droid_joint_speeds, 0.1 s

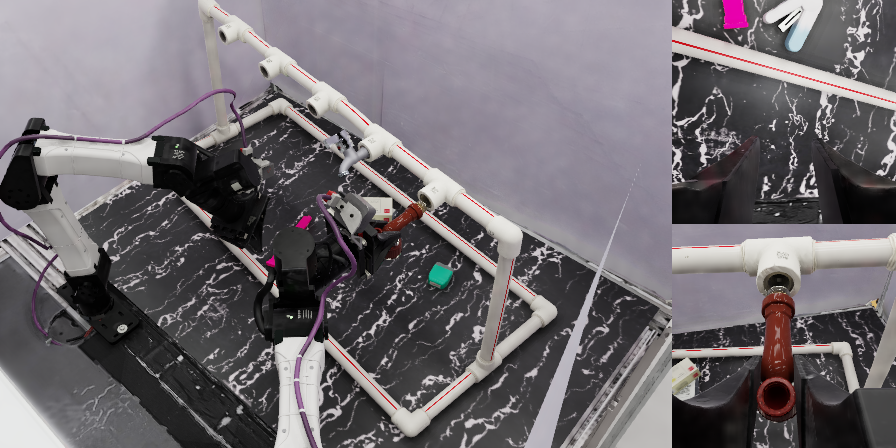R joints 45 54 49 14 53 -3, 304 -194 366, 98 -15 10, -14 -99 -5, 23. L joints -45 83 72 -53 -16 -56, 246 82 167, 50 -13 -86, 19 -95 25, 38. Camera -258 -605 1155, 49 45 -75, 67 -74 -1

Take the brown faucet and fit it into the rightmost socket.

[0.00, -0.01, 0.01, -0.01, -0.01, 0.00, 1.00, 0.00, 0.00, 0.00, 0.00, 0.00, 0.00, 0.59]
